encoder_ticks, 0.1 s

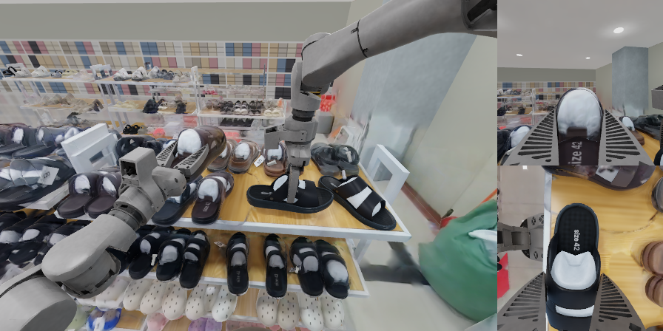R joints 55 -17 -137 -87 69 -41 52, 407 -106 95, 0 3 -100, 100 -6 -1, 94. L joints 109 38 -9 -147 -35 8 12, 394 186 253, 96 -26 8, -26 -96 0, 79. Base. Camera -100 26 515, 84 0 -55, 0 -100 0
2671,1853,491,1063,2831,1578,2637,94,3285,2482,1940,371,1645,2143,2186,79,0,0,2048

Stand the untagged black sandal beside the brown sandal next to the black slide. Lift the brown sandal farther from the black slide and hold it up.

2673,1858,486,1061,2788,1634,2661,55,3285,2482,1940,371,1645,2143,2186,39,0,0,2048
